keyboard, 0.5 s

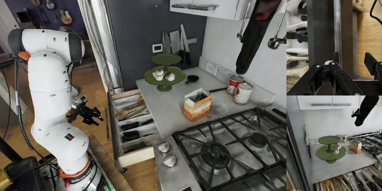R -372 679 678, 66 73 -15, -75 64 -17, 50. Camera 613, -6 58 81, 99 10 0

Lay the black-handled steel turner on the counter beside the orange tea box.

> d1 f1
